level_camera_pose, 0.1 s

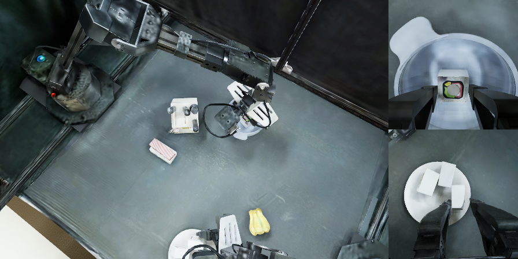R 15 667 -48, -64 76 14, -6 -23 97, 29. L 157 682 290, 1 100 -1, -62 2 79, 37. Camera 706, 0 94 35, 100 0 0
R504667238436576514494477597029 L539671322501600499438502579037

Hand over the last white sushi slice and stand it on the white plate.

R505666237437576514494477597035 L539671322501600499438502579025
